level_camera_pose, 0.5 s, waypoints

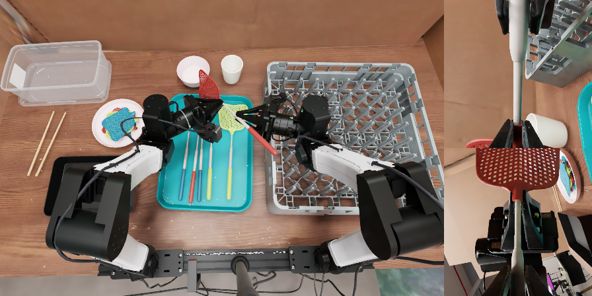R 46 588 298, -97 8 24, -1 93 -37, 8. L -13 606 347, 83 16 54, 4 94 -33, 8. Camera 793, 0 94 33, 100 1 0
R511647324403508524499593463008 L497652337583516554504594467008

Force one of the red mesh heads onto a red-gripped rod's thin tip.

R514645325407509535496594466000 L503648334594509532501595469000
